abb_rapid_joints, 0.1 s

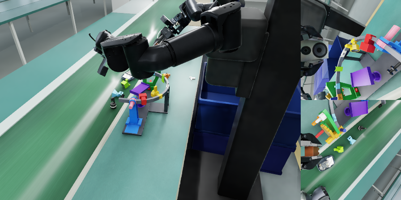R joints 54 -67 -40 -148 -43 48 8, 359 -300 271, 64 30 -71, 67 -66 33, 20. L joints -77 40 -88 -92 -141 -6 90, 356 63 309, -65 -40 -64, 65 -73 -20, 44. Camera 52 989 788, 21 -79 -57, -97 -26 0
T_ROB_R: MoveAbsJ [53.8,-67.2,-40.4,-147.5,-43.3,48.2,8.2], vmax, fine, tool0;
T_ROB_R: g_MoveTo 20.0;
T_ROB_L: MoveAbsJ [-77.2,39.7,-88.1,-91.6,-141.4,-6.4,89.9], vmax, fine, tool0;
T_ROB_L: g_MoveTo 43.9;

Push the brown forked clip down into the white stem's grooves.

T_ROB_R: g_MoveTo 8.6;
T_ROB_L: MoveAbsJ [-75.7,31.7,-93.0,-87.8,-151.0,4.1,89.8], vmax, fine, tool0;
T_ROB_L: g_MoveTo 31.6;
